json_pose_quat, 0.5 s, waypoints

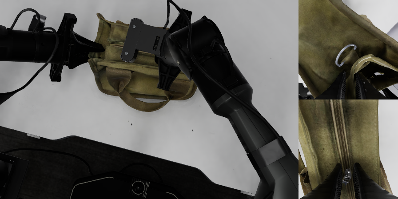R 330 2 204, 24 20 -95, 97 -2 24, 12. L 301 142 178, 34 -77 -54, 71 -16 68, 12. Camera 101 -28 863, 19 5 -98, 27 -96 0
{"right": {"position": [0.330, 0.002, 0.204], "rotation": [0.011, 0.698, 0.699, 0.158], "gripper": 0.012}, "left": {"position": [0.301, 0.142, 0.178], "rotation": [0.478, 0.760, 0.437, -0.052], "gripper": 0.012}}

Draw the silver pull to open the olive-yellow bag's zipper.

{"right": {"position": [0.330, 0.002, 0.203], "rotation": [0.011, 0.692, 0.704, 0.158], "gripper": 0.001}, "left": {"rotation": [0.478, 0.760, 0.436, -0.051], "gripper": 0.000}}
